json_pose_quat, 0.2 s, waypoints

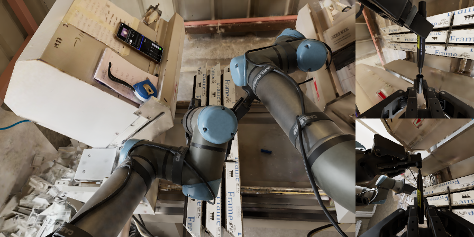R 527 1 360, -55 62 -56, 73 3 -69, 15. L 527 112 378, 58 29 -76, -81 11 -58, 15. Camera 3 9 1060, 61 16 -78, 9 -99 -13
{"right": {"position": [0.527, 0.001, 0.360], "rotation": [0.470, -0.695, -0.544, 0.030], "gripper": 0.015}, "left": {"position": [0.527, 0.112, 0.378], "rotation": [0.328, -0.659, 0.668, -0.108], "gripper": 0.015}}

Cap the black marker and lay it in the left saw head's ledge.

{"right": {"position": [0.527, 0.011, 0.361], "rotation": [0.470, -0.694, -0.545, 0.030], "gripper": 0.000}, "left": {"position": [0.527, 0.112, 0.377], "rotation": [0.329, -0.658, 0.668, -0.108], "gripper": 0.000}}
